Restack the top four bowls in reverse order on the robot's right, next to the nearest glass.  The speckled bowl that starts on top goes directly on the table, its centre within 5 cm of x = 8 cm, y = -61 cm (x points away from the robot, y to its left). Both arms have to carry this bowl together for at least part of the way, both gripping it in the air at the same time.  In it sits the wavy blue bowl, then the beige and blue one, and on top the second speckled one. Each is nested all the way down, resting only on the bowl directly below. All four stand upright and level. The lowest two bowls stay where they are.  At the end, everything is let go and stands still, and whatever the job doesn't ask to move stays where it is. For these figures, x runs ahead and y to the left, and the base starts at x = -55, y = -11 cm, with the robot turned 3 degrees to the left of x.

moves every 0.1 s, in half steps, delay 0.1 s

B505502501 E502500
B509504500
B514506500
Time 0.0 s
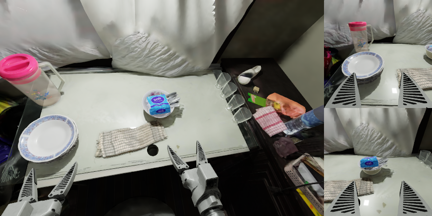C559 R544644291484544588598499518119e560623134 L426647267482546587598502520119e446623112 E500533

B517508500
B519509500
B520509500
B520509500
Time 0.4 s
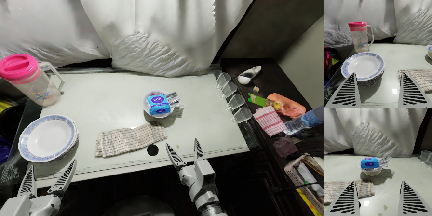C559 R542644294484544588598499518119e559623137 L424647270482546587598502520119e445623115 E500533

B520509500
B520509500
B520510500
B520510500
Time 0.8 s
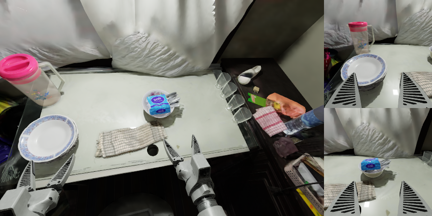C559 R539644298484544588598499518119e556623141 L422647274482546587598502520119e442623119 E500533

B520510500
B520509500
B520509500
B520509500
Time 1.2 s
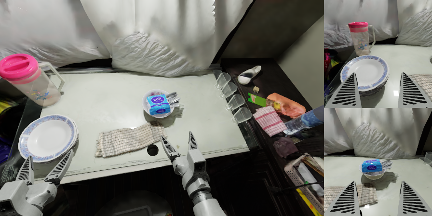C559 R537644302484544588598499518119e553623145 L419647278482546587598502520119e439623123 E500533

B520509500
B520510500
B520510500
B520510500
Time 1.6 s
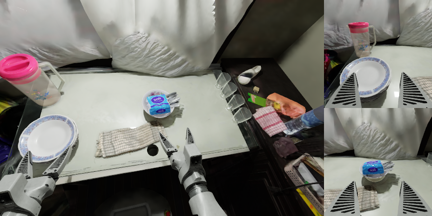C559 R534644306484544588598499518119e551623149 L417647282482546587598502520119e437623127 E500533

B520510500
B520509500
B520509500
B520509500
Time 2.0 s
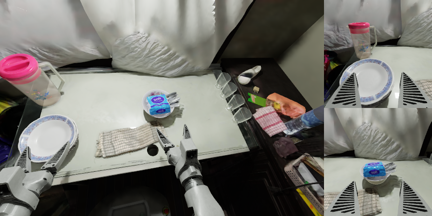C559 R532644309484544588598499518119e548623153 L414647285482546587598502520119e434623130 E500533

B520509500
B520510500
B520510500
B520510500
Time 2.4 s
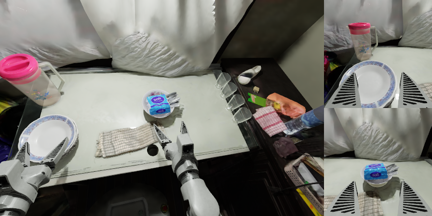C559 R529644314484544588598499518119e545623157 L411647289482546587598502520119e431623135 E500533

B521509500
B521509500
B521509500
B520509500
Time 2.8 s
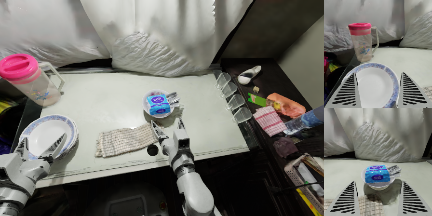C559 R526644318484544588598499518119e543623161 L408647294482546587598502520119e429623139 E500533

B520510500
B520510500
B520510500
B520510500
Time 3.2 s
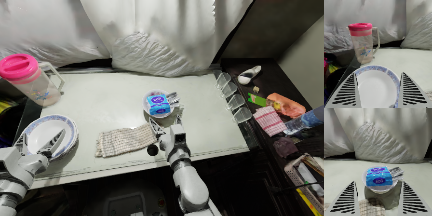C559 R523644322484544588598499518119e540623165 L406647298482546587598502520119e426623143 E500533

B520509500
B520509500
B520509500
B520509500
